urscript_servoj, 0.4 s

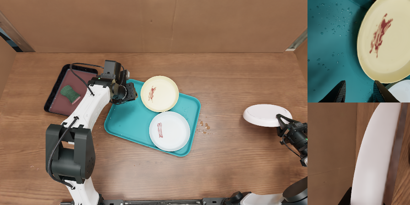R joints -56 97 47 1 -63 47, 321 -465 146, 91 24 -35, -35 -5 -94, 14. L joints -8 115 86 -41 22 -19, 443 119 104, 26 -42 -87, 5 -89 45, 28. Camera 77 46 859, 40 -2 -91, -2 -100 1
servoj([-0.9859, 1.6989, 0.8180, 0.0239, -1.0998, 0.8154]) # right
rq_move(218) # right
servoj([-0.1436, 2.0104, 1.5084, -0.7094, 0.3766, -0.3293]) # left
rq_move(178) # left

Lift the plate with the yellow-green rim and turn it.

servoj([-1.0257, 1.7418, 0.8324, 0.0117, -1.1603, 0.7468]) # right
rq_move(255) # right
servoj([-0.1102, 2.1452, 1.6419, -0.8312, 0.4221, -0.2859]) # left
